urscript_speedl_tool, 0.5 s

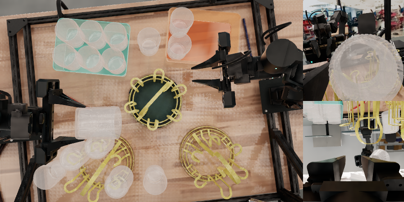R 122 558 94, -96 28 -6, 5 -4 -100, 29. L -158 486 -28, 100 0 -8, -8 15 -99, 71. Camera 799, 1 100 4, 100 -1 0

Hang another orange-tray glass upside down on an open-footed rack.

speedl(in_tool([0.042, -0.047, 0.027, 0.03, 0.34, 0.03]), a=5) # right
rq_move(160) # right
speedl(in_tool([0.005, 0.095, -0.064, -0.22, -0.33, 0.08]), a=5) # left
rq_move(73) # left
